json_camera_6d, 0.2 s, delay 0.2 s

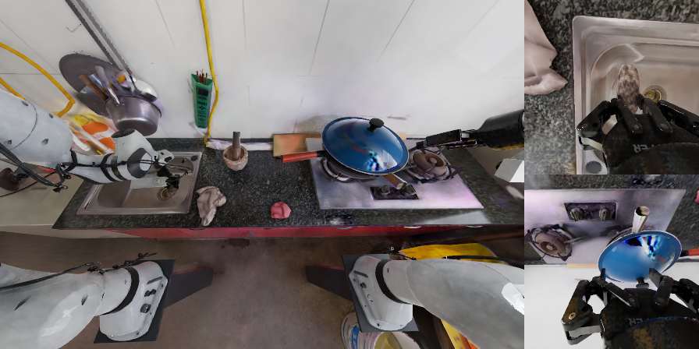R 501 -84 432, -3 4 100, -100 1 -3, 88. L -468 68 771, 1 62 79, -100 8 -5, 34. Camera 714, 1 -50 -87
{"right": {"position": [0.501, -0.084, 0.432], "rotation": [0.009, 0.999, -0.043, -1.000, 0.008, -0.028], "gripper": 0.088}, "left": {"position": [-0.468, 0.068, 0.771], "rotation": [0.097, 0.783, -0.614, -0.995, 0.084, -0.049], "gripper": 0.034}}

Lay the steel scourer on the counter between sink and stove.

{"right": {"position": [0.501, -0.084, 0.432], "rotation": [0.009, 0.999, -0.043, -1.000, 0.008, -0.028], "gripper": 0.088}, "left": {"position": [-0.412, 0.047, 0.711], "rotation": [0.049, 0.783, -0.620, -0.999, 0.035, -0.035], "gripper": 0.000}}
